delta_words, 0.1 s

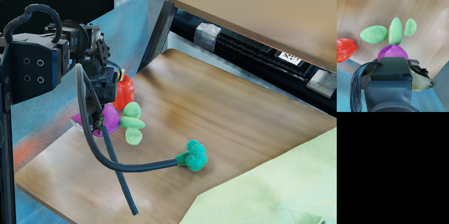R -115 578 604, 1 100 1, -10 1 -99, 40. Camera 646, 0 68 73, 100 0 0

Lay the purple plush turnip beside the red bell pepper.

R right 17 down 3 away 7 ccw 8 close 40
